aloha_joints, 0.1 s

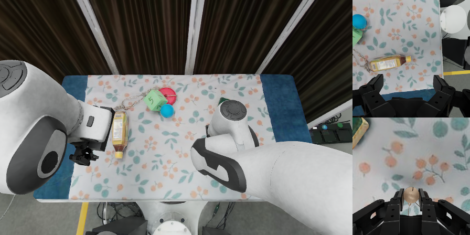R joints 10 13 7 -143 -3 154 34, 441 -108 59, -3 0 -100, -86 -52 2, 24. L joints 0 -42 0 -153 -1 113 46, 337 248 322, 4 -1 -100, -100 1 -4, 85. Camera 216 10 858, 38 6 -92, 13 -99 -1
[0.006, -0.727, -0.002, -2.663, -0.013, 1.973, 0.803, 1.00, 0.174, 0.224, 0.123, -2.497, -0.054, 2.695, 0.589, 0.29]

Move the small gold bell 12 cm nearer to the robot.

[0.006, -0.727, -0.002, -2.663, -0.013, 1.973, 0.803, 1.00, 0.182, 0.128, 0.140, -2.655, -0.046, 2.780, 0.605, 0.00]
